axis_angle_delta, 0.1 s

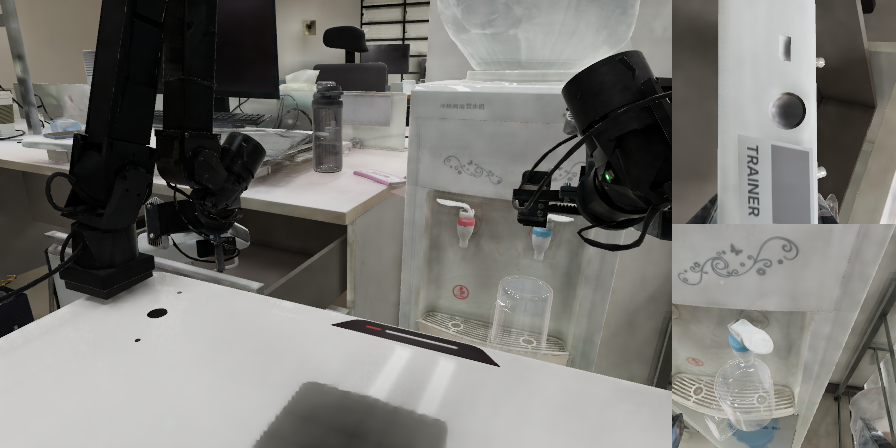R 249 -164 72, 87 9 -48, 11 -99 1, 87. L 262 380 -36, 56 57 -60, 46 39 80, 41. Camera -304 -110 230, 86 40 -33, 42 -91 0

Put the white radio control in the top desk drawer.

right rotation: 0.21 0.68 0.71 0.1
left position: 1.8 0.1 -1.3; rotation: 0.51 -0.86 0.11 5.0; gripper: 0.0
